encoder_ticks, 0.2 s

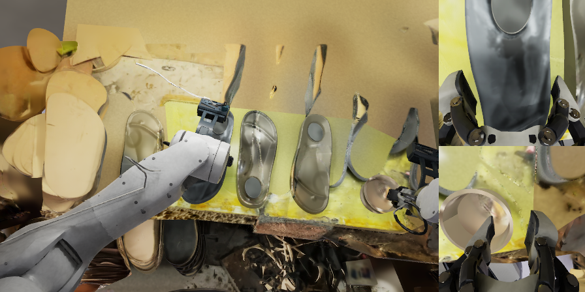R joints -91 4 67 -114 12 43 41, 365 -443 29, 32 -12 -94, -34 -94 0, 43. L joints 46 -82 -29 -78 50 37 -72, 486 -4 5, 38 -12 -92, -29 -96 0, 107. Camera 144 29 868, 39 -6 -92, -2 -100 6
1012,2094,2812,751,2188,2535,2512,43,2573,1110,1720,1156,2612,2464,1232,107

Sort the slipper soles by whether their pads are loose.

1010,2090,2812,753,2184,2534,2514,38,2572,1110,1720,1157,2612,2464,1232,103
